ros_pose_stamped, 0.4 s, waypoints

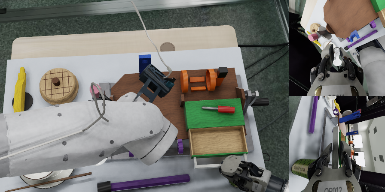R 269 -151 143, 50 84 -23, 42 0 91, 22. L 368 84 279, 36 10 -93, -60 -73 -31, 17. Camera 129 62 1014, 37 -3 -93, -7 -100 0
right_pose: {position: {x: 0.2687, y: -0.1509, z: 0.1426}, orientation: {x: 0.341, y: 0.705, z: 0.620, w: 0.052}}
right_gripper: {position: 0.0221}
left_pose: {position: {x: 0.3684, y: 0.0839, z: 0.2786}, orientation: {x: -0.918, y: 0.347, z: -0.156, w: 0.112}}
left_gripper: {position: 0.0173}

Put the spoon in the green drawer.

right_pose: {position: {x: 0.2688, y: -0.1509, z: 0.1426}, orientation: {x: 0.341, y: 0.705, z: 0.619, w: 0.053}}
right_gripper: {position: 0.0000}
left_pose: {position: {x: 0.3359, y: -0.0614, z: 0.2454}, orientation: {x: -0.833, y: 0.536, z: -0.134, w: 0.034}}
left_gripper: {position: 0.0000}
